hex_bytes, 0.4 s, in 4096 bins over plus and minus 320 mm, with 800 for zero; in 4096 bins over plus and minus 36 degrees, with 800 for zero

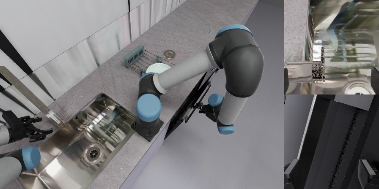R 405 1001 548, -47 79 38, -78 -58 24, 60. L -456 677 290, 44 71 56, 79 0 -62, 84. Camera 1077, 0 83 56, 100 0 0

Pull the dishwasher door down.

7CF7DD7DF7C47E44534C4800800800800800800016
